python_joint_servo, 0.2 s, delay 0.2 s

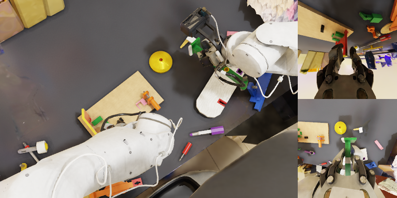R joints 19 -15 -24 -123 3 38 45, 421 -280 177, 49 9 -87, 17 -99 0, 17. L joints -23 -95 44 -97 28 -32 -61, 386 67 91, 38 32 -86, -64 77 1, 18. Camera 208 46 1001, 22 -15 -96, -56 -83 0
right.servo_j([0.333, -0.257, -0.424, -2.154, 0.059, 0.666, 0.781])
right.gripper.move(0.017)
left.servo_j([-0.400, -1.666, 0.769, -1.688, 0.491, -0.554, -1.072])
left.gripper.move(0.018)

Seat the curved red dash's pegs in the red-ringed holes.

right.gripper.move(0.000)
left.servo_j([-0.360, -1.654, 0.778, -1.659, 0.527, -0.559, -1.065])
